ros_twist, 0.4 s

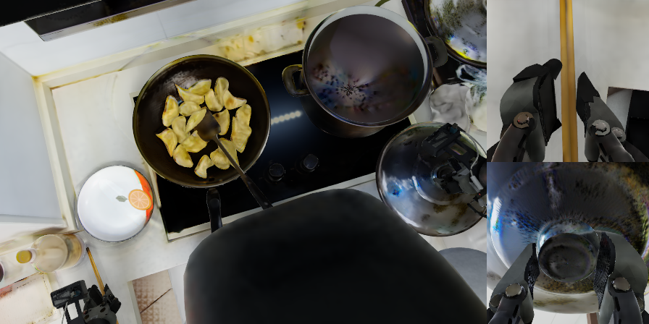R 166 -454 182, 19 4 -98, 34 -94 3, 46. L 145 394 44, 60 7 -80, 12 -99 1, 11. Camera 185 17 995, 18 -5 -98, -30 -96 0

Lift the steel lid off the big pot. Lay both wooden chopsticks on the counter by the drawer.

right_twist: {linear: {x: 0.036, y: 0.055, z: -0.216}, angular: {x: 0.04, y: -0.33, z: 0.01}}
right_gripper: {position: 0.000}
left_twist: {linear: {x: -0.061, y: 0.019, z: -0.048}, angular: {x: 0.00, y: 0.02, z: -0.11}}
left_gripper: {position: 0.000}
